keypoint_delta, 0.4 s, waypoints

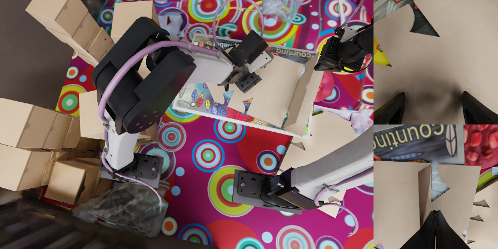R 394 492 287, -8 99 14, 91 12 -39, 0. L 183 545 295, 51 80 32, 54 -1 -84, 63. Camera 756, -7 98 20, 100 8 0

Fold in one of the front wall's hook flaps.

R508505555495498509496499514 L496506497493505495493506495
